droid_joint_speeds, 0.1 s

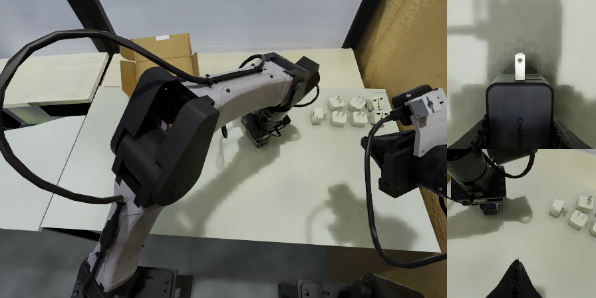R joints -17 47 48 -50 -33 -32, 244 -207 218, 68 36 -63, 46 -89 -1, 0. L joints -41 133 107 -60 -14 -74, 379 -42 28, 22 14 -97, 55 -83 0, 40. Camera 38 -1 567, 47 8 -88, 7 -100 -5

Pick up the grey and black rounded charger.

[0.00, 0.00, 0.00, 0.00, 0.00, 0.00, 1.00, 0.08, -0.26, 0.20, -0.45, -0.04, 0.14, 0.71]
